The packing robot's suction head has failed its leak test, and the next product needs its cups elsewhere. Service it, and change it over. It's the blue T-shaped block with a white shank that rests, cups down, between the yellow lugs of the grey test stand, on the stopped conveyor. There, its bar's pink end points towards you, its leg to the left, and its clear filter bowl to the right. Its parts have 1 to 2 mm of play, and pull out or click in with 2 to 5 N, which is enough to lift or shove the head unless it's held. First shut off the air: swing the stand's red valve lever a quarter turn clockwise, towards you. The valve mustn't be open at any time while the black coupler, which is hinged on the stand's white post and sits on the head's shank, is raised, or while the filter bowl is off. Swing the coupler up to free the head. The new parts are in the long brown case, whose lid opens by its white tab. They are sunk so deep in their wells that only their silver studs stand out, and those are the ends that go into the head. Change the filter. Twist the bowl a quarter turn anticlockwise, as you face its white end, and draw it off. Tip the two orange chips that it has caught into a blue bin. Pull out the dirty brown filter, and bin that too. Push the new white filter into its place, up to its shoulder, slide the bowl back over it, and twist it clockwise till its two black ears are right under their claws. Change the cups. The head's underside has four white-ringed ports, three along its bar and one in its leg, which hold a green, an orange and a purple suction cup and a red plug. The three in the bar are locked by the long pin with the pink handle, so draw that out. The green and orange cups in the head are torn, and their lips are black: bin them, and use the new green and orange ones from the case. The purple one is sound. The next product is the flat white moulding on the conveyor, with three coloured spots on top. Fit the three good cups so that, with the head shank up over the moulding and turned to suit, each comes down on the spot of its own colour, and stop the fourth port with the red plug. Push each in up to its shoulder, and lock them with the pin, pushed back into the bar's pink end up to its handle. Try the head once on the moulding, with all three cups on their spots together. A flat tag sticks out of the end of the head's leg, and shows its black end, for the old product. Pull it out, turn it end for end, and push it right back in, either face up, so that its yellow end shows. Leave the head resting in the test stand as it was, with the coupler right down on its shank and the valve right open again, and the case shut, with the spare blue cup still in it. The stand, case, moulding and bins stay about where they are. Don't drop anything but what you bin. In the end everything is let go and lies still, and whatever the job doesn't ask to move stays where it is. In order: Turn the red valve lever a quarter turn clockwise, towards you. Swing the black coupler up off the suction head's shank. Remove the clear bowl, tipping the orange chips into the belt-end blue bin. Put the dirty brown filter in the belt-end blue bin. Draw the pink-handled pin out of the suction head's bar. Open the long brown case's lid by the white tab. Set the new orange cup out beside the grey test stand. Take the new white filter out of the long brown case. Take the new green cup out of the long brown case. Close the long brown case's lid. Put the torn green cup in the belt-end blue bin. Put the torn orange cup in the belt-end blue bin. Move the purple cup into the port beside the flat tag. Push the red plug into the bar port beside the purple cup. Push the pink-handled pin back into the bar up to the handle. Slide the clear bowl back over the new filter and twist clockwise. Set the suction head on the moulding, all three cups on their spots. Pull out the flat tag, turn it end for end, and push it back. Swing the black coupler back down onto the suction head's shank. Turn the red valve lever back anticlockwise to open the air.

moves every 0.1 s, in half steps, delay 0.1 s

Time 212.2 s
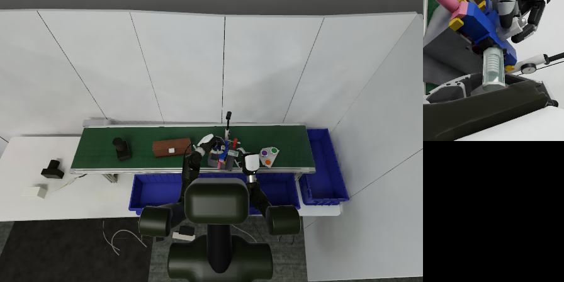C560 R530794401436536568515419557028e570780305 L512786404583553485518499598023e464774318

hold
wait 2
R501500498484498503490
R503500499470498507490
R504496495463498511490
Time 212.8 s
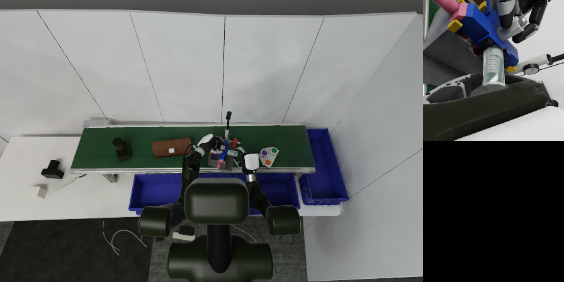C560 R530794402435540565515424563028e571780304 L512786405583553486518499598023e464774318

R504496493463500511490
R504494495465500511490
R503492497465500511490
R503492497465500511490
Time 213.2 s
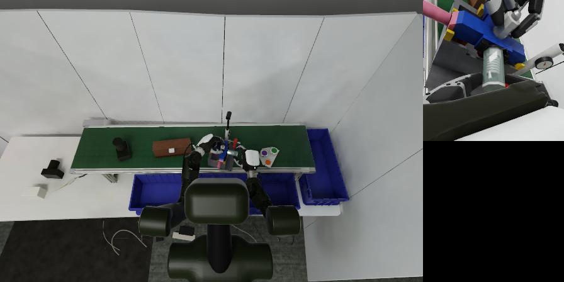C560 R530794402432551552520444581028e573780299 L512786405583553486517499598023e464774318

R501492496465500511490e480506491
R501492498463500511490e470506496
R503494499462504512490
R503494499466502512490
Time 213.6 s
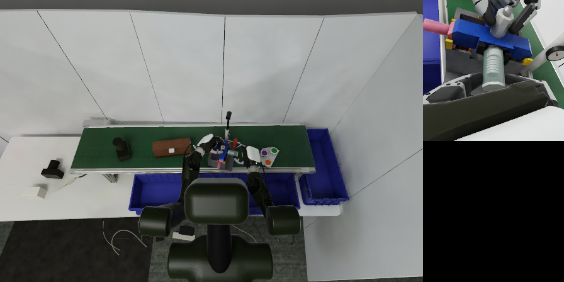C560 R530794402428559536522470593028e570780299 L512786404583554485518499598023e464774318

R500494500471502511490
R500494500475502511490e422506507
R500494500480502510490
R499496502482502509490
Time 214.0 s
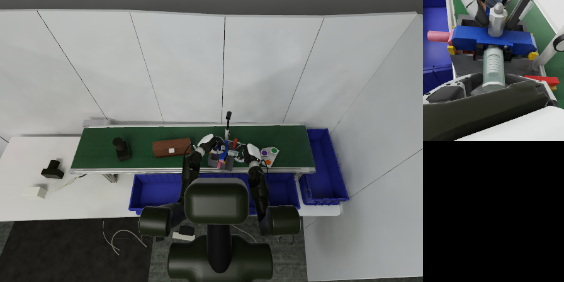C560 R530795402425562525523490597028e559781301 L512786404583553485518499598023e464774318

R499496502483502507490e452496517
R500496500485502507490
R497496501489500509490
R499496502490500505490
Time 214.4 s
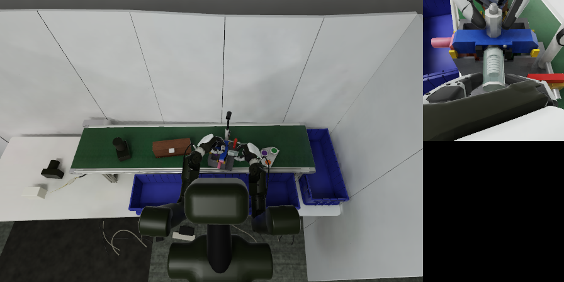C560 R530795402423561518524502597028e551781304 L512786404583553485518499598023e464774318

R500498500490500505490e469494517
R498498499490500505490
R498498499489500507490
R500500500500500500490
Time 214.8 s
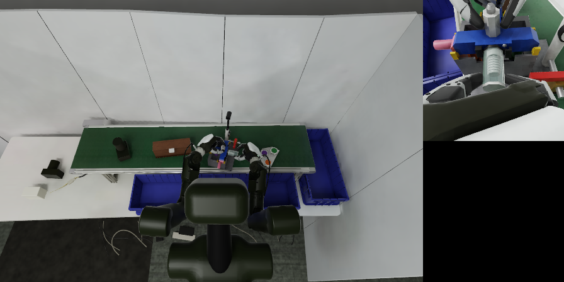C560 R530795402422561514524509597028e547780307 L512786404583553485518499598023e464774318

R500500500500500500490
hold
hold
hold
